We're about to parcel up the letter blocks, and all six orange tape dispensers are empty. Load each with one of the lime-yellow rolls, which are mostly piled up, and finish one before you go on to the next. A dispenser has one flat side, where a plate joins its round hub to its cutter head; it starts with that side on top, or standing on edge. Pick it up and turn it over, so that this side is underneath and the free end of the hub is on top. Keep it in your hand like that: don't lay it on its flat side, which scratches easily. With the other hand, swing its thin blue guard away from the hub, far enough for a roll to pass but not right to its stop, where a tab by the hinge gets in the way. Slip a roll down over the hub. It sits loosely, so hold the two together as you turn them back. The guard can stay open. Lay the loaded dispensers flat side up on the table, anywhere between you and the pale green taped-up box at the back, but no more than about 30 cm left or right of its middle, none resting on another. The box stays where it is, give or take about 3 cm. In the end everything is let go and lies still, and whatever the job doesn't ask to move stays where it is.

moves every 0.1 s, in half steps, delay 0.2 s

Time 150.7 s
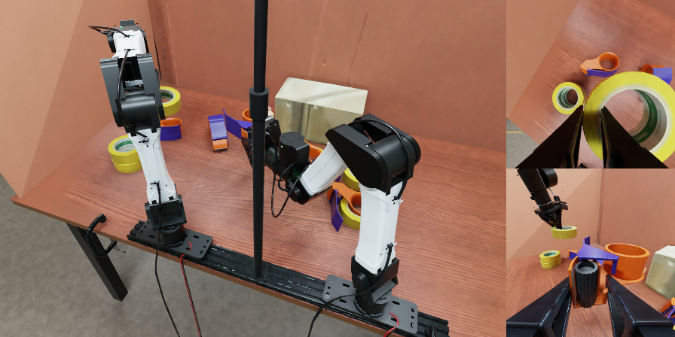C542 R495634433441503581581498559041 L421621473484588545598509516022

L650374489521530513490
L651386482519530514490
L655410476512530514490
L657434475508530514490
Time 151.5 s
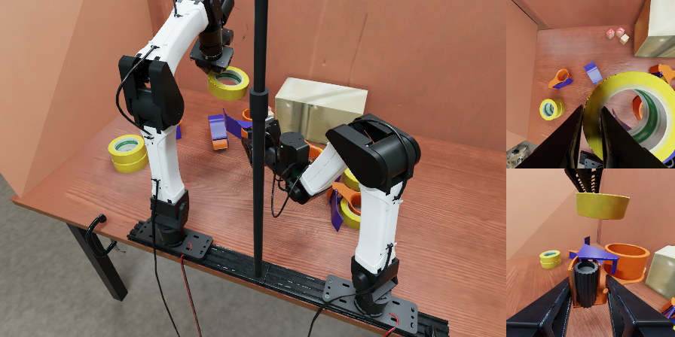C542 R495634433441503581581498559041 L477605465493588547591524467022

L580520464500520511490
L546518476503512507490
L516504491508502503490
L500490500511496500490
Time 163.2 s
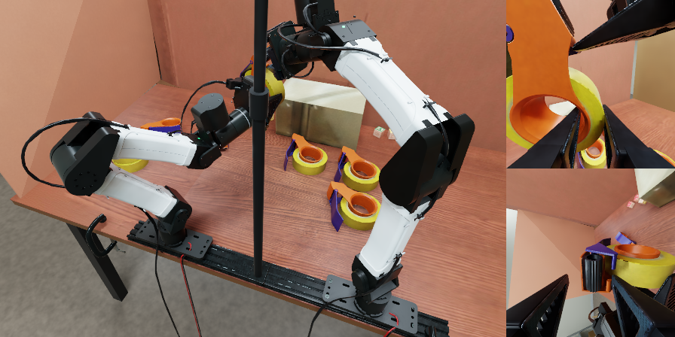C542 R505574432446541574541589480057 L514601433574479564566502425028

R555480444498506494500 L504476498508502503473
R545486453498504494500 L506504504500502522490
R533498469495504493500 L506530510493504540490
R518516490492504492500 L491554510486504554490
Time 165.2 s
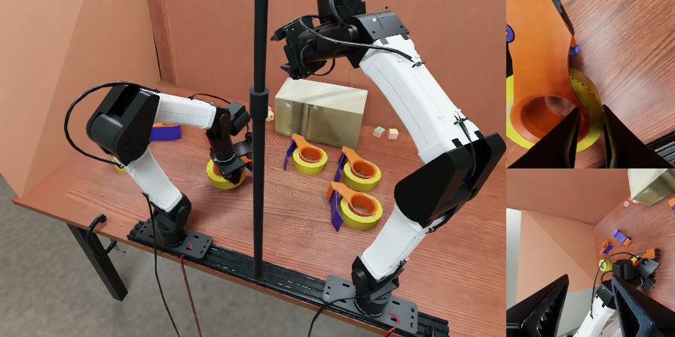C542 R512568421447542573540589478057 L484666422516598514550504413028

R500510504 L490508498
R500510504 L490508498
R499510503 L488508498
R497508503 L490508498
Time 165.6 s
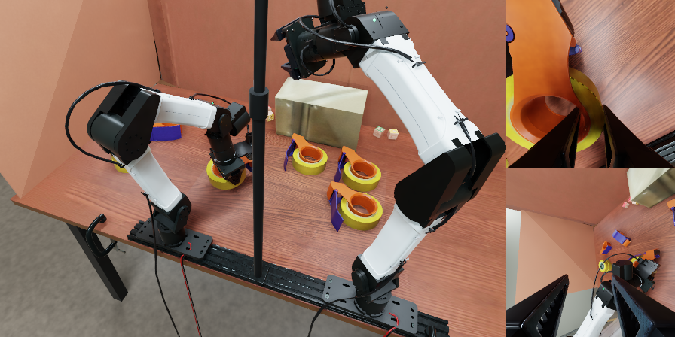C542 R512568422447542574541589478057 L484666422516598513549504413028

R497508503 L491508495
R499504503 L493508494
L496506495
L497502499
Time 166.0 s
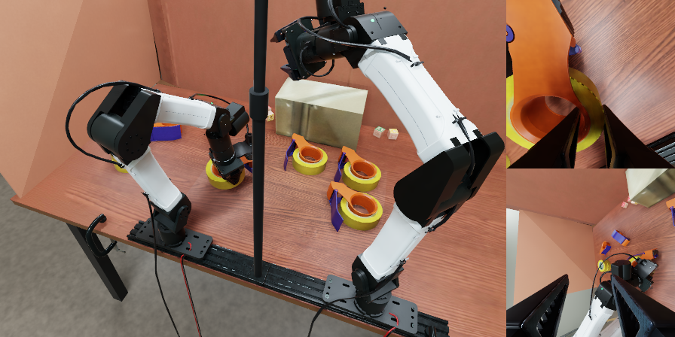C542 R512570422447543573541588478057 L483667422515598513548504413028

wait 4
L504504494498512496490
L508508488496524495490
L505518485493534494490
L501526487491538495490
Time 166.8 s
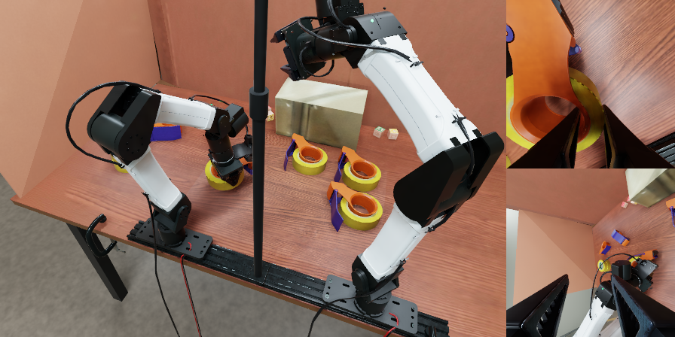C542 R512570422447543573542588477057 L483667421515598513545505411028

L495532489492530497490
L494534490493522499490
L500530494494514496490
L505528496496510495490
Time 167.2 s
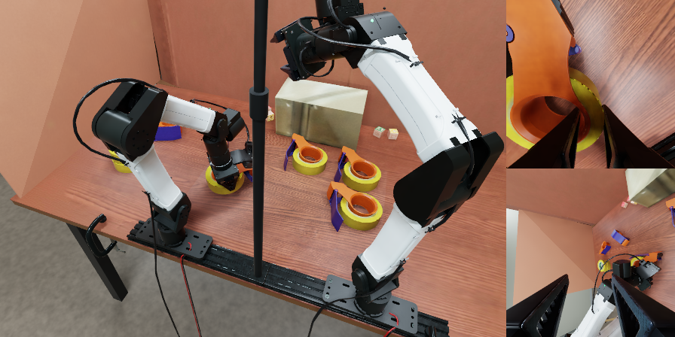C542 R512570422447544573542588477057 L481673421515599507532502405028

L507518497498506496490
L505510496
L510492502502502495518
L515480509506502493518
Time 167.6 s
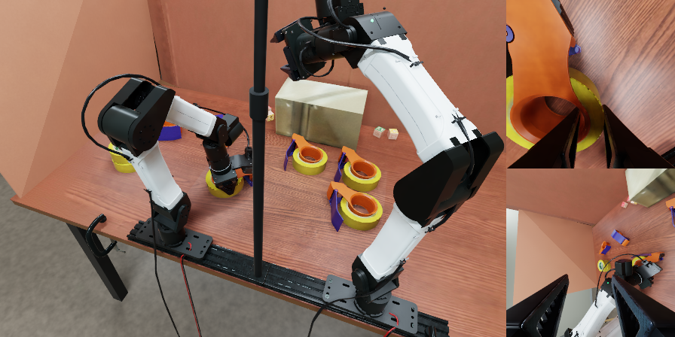C542 R512570422447544573542588477057 L481676422516598508530503405028

L514464512506502493515
L512446514508502492500
L502422530505494496500
L492408542503484501500
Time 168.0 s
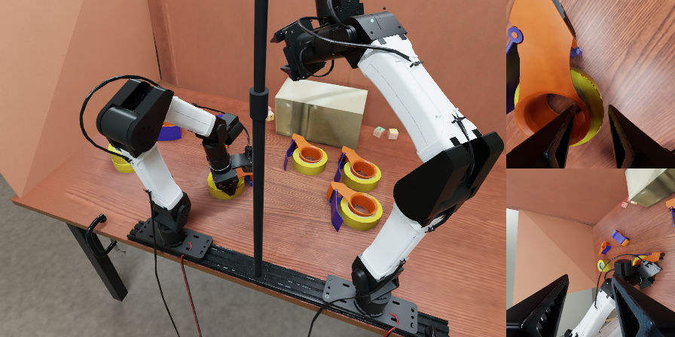C542 R512570422447544573542588477057 L481674422516598509529504404044

L476410584500466506500
L465418614499452509500
L446444640494438511500
L431464646488430514500
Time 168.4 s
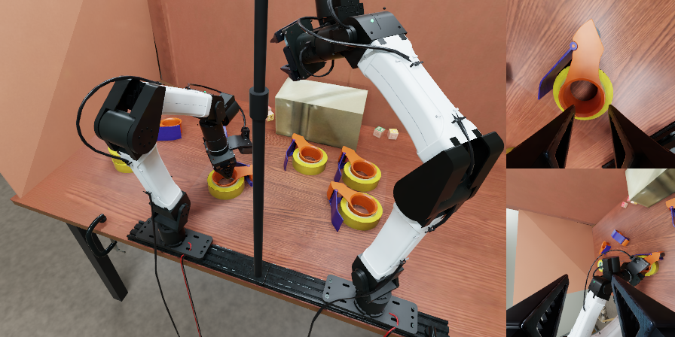C542 R512570422447544573542588477057 L477660433512599510543504410044

L422480645487428510500
L418488641490428508500
L415488640495430504500
L414484642500430500500
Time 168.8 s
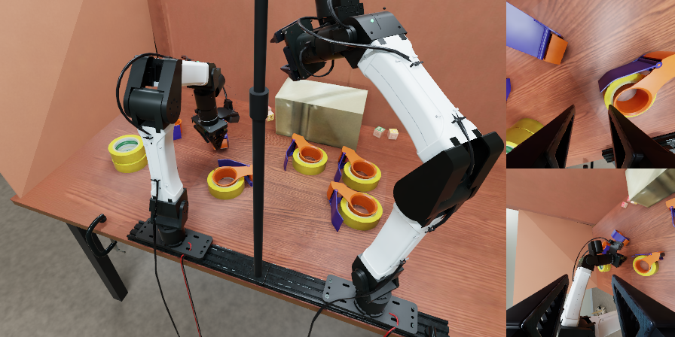C542 R512570422447544573542588477057 L463656458501600505573503431044

L413482645508430494500
L413482645512432493500
L413488634515436489500
L413496630518440486500
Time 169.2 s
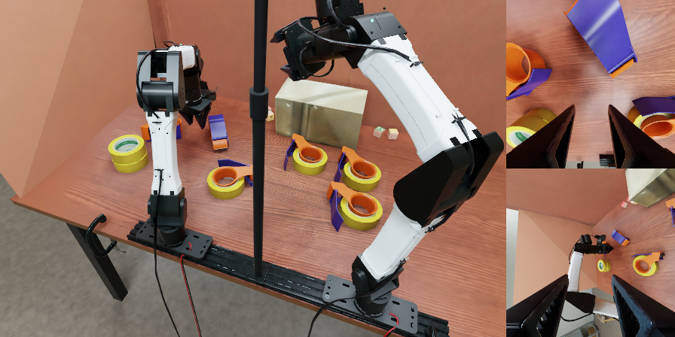C542 R512570422447544573542588477057 L446653483499600509592504462044

L424524599512452486500
L438550574507462486500
L469556541502476488500
L493550525500486489500
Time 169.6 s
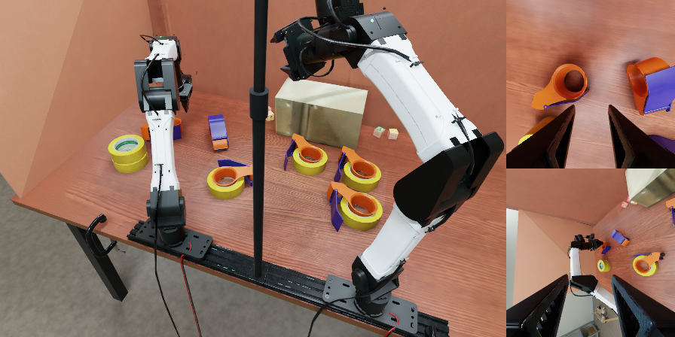C542 R512570422447544573542588477057 L429656502498598518599505488044

L508524518501492493500
L513510510501496493500
L512504508501496493500
L512504508501498493500
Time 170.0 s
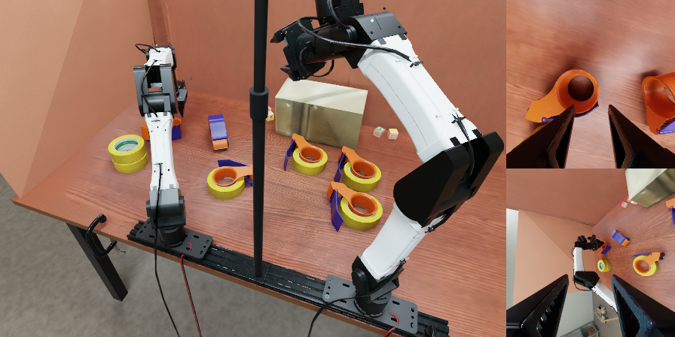C542 R512570422447544573542588477057 L427661504498599517600503493044

L511504506501498493500
L511504506500498494500
L510504504500498494500
L508504503
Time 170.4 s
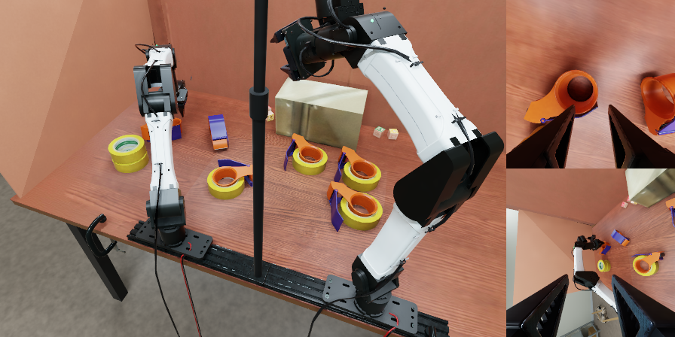C542 R512570422447544573542588477057 L427661505499598518600502494044

L506504498
L504502498
hold
hold
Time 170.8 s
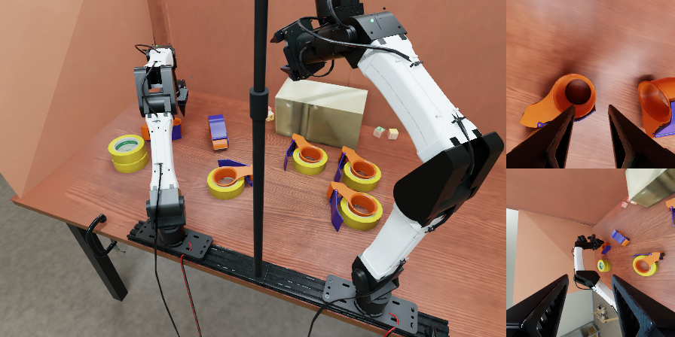C542 R512570422447544573542588477057 L428662506501598519600500495044

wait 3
L503516497497498503500
L505530496494494507500
L503554497493490505500
L503578503493490505500
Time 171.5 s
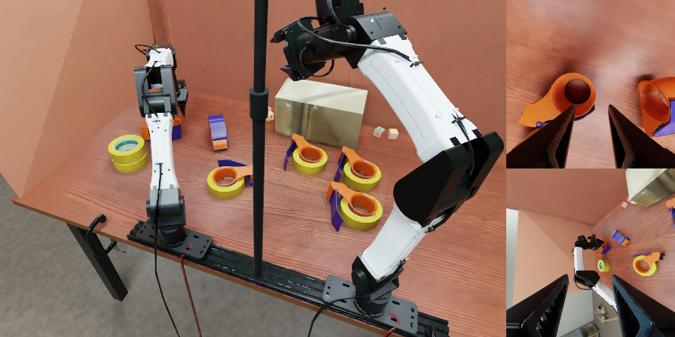C542 R512570422447544573542588477057 L428663506501598518600500496045

L504586500493492503500
L502584499493494503500
L501560497494496502500
L500542496496498500500
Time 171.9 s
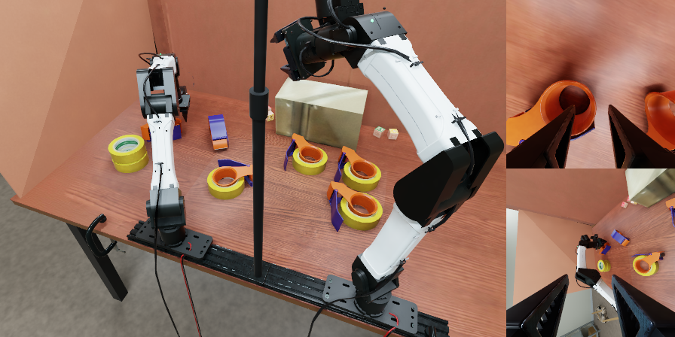C542 R512570422447544573542588477057 L428672508500598518600500500045

L498526494496498502460
L495518493498498501460
R499500498 L494512496499498503480
R497500499502498499500 L495508498499500503492
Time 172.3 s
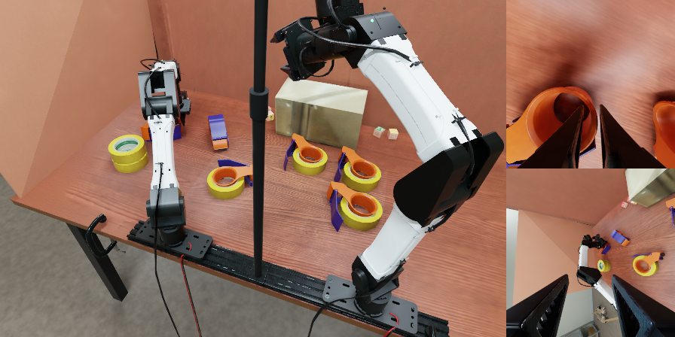C542 R512570422447544573542588477057 L428675509500598519600500501009

R490502496501490497500 L496508495498500501492
R482504493500482496500 L496508495498500501492
R472526495492470490500 L499506498
R464544496484460487500 L502502499500502500492
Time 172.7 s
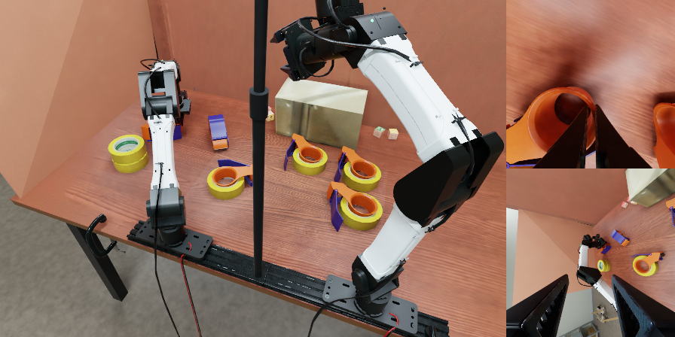C542 R511570422446544572543588478057 L428675509500598519600500501009

R467564503471456488513 L504466505505506496492
R473574509465456493513 L504432509508510494492
R480572515460460502506 L520424491505526496492
R486568514458460509500 L532432473499540498492
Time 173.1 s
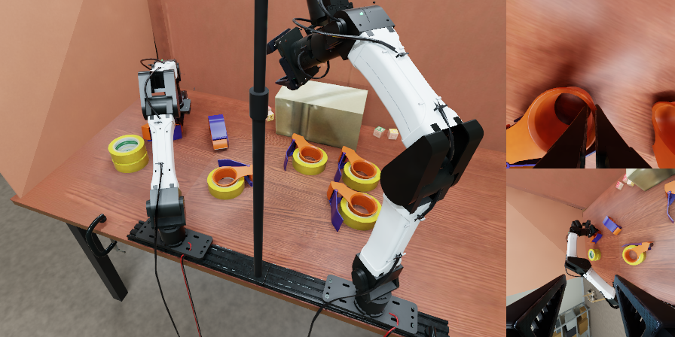C542 R507584423439563548555578469069 L430672508503598518600498499009

R491564519458462518500 L549432441497562508492
R492562523459462521500 L561412429504580516492
R489572526460468523500 L586388416517596521492
R485580532464472524500 L597380416527604523492
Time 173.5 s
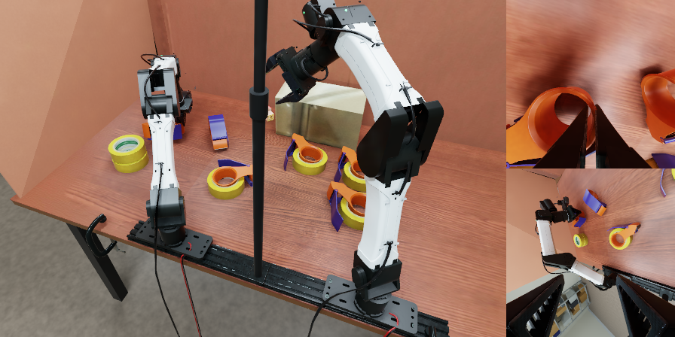C542 R509598427431570518558568455069 L437668497506599509596497472009

R479566522477480518500 L592396405529602523492
R474546515489486515500 L582420401529598523492
R477514503498490512500 L574440391530598524492
R483508496497492508500 L574448382531600528492
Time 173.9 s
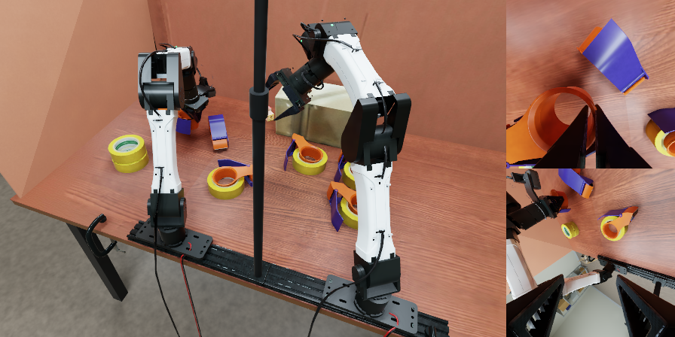C542 R507609432426567504557566451069 L454654483506598520570510429009

R490510496496494506500 L576452375536602528492
R490510498496496506500 L573456374540604529492
R491508495496496506500 L566470373547602528492
R491510495495496504500 L560484373550602527492
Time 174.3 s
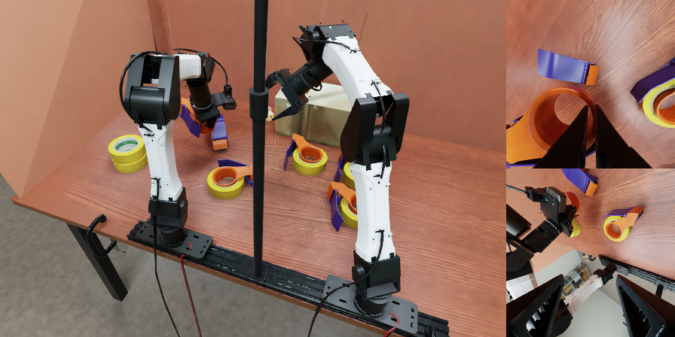C542 R506609432425566504557567452069 L469648463510593534524531408009

R493508494 L555498373554600525492
R495506498 L552506376556598524492
R497508497 L553512382562596519492
R497506499 L553516389567594515492
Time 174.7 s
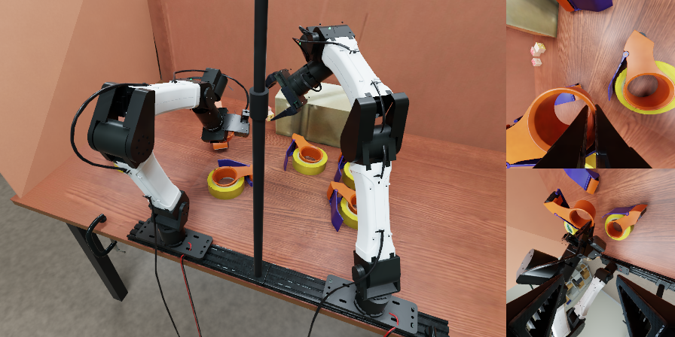C542 R506609432424565502556568452069 L479648444523584549479554418009

R497504499 L550512403566584507492
L549506415564572502492
L537496443550550496492
L527492461536534493492
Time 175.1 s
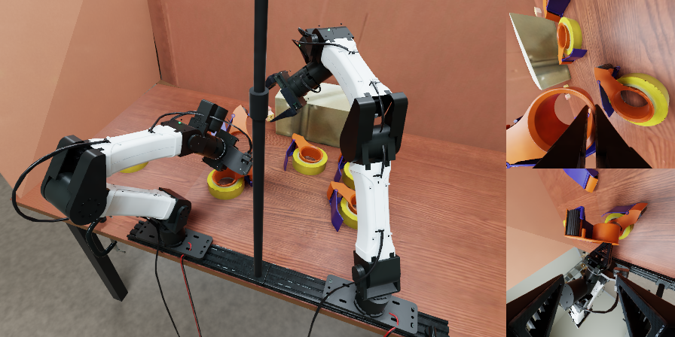C542 R505610431424565501556567452069 L490648426552561560449578464009

L513494484523518497492
L506502489513510499492
L502504495506506500492
L502504495506504500492
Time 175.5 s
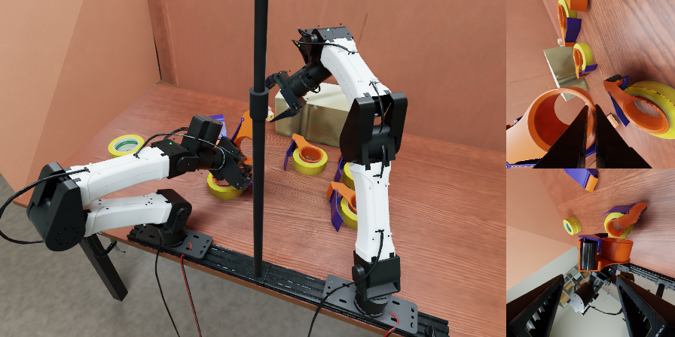C542 R505610431424565501556567452069 L493646423558554560447582478009

L500504496506502498492
L500504496506502498492
L499504498
hold
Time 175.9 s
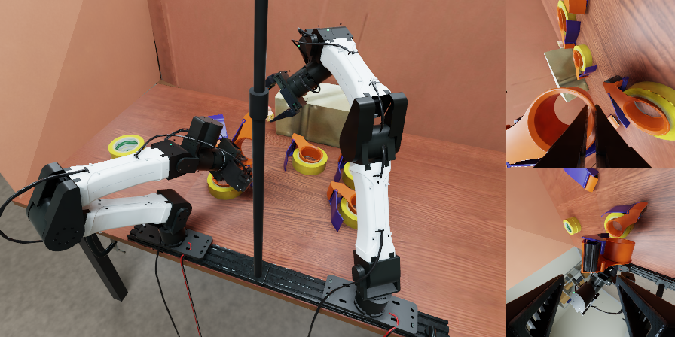C542 R505610431424565501556567452069 L493647422559554560447582479009

hold
hold
hold
hold
